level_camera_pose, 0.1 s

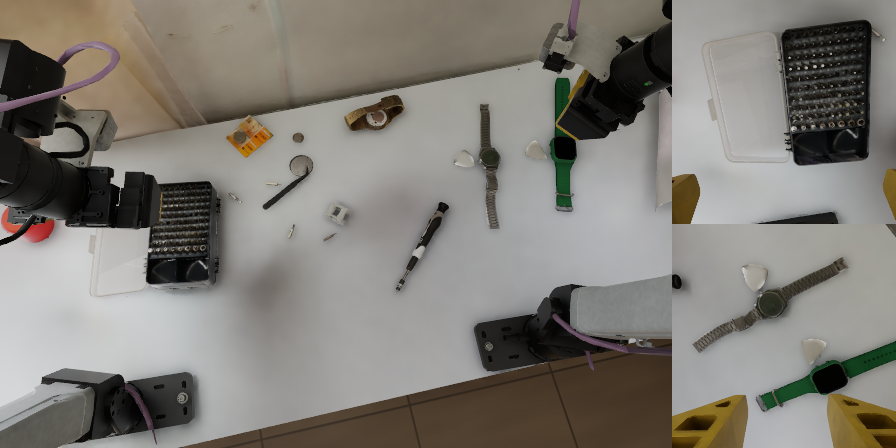R 312 513 324, -22 96 15, 50 -2 87, 41. L -280 506 183, 0 99 16, 100 1 -2, 94. Camera 689, 0 95 31, 100 0 0
R578628331478596515550498587041 L430627296500599516600501498094

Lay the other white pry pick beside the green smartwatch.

done
